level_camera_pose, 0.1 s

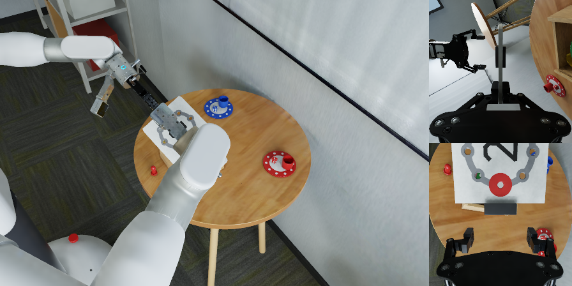R -14 694 558, 0 79 62, 72 -43 55, 69. L -129 690 706, 69 28 -67, 11 87 48, 4. Camera 911, 2 75 66, 100 -2 0
R496674390500579562572457555069 L468672427569528433511587548004

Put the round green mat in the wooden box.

R497673389500579562572457555070 L469672425567528431513587548000
